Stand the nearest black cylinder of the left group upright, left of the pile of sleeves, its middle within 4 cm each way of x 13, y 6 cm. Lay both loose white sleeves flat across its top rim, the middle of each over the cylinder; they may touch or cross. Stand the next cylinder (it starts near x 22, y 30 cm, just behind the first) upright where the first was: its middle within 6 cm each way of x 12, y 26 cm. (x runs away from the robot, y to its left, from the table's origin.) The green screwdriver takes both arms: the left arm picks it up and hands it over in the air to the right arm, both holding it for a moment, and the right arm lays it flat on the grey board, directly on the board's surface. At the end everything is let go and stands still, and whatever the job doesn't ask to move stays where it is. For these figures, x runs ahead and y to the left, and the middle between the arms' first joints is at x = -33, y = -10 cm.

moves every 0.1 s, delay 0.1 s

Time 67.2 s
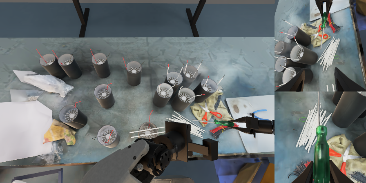C564 R623667287427565523517484597024e676632168 L549618269570563533503543410045e430609184

R622534483490515503490e528479486
R619524479492515503490e527478487
R614516476494515502490e525479488
R602509474496514502490e522480490
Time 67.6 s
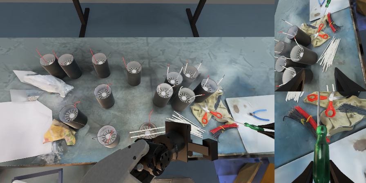C564 R671679283430565531538497593024e686624163 L549618269570563533503543410045e430609184

R587502475497512502490e519482492
R571499477498510501490e515484493
R553497483499508501490e511488495
R531497490500505501490e507492497
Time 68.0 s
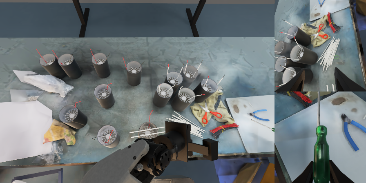C564 R704680276435564540552501585024e693618160 L549618269570563533503543410045e430609184

R513498496e504496499
R502499499
hold
hold
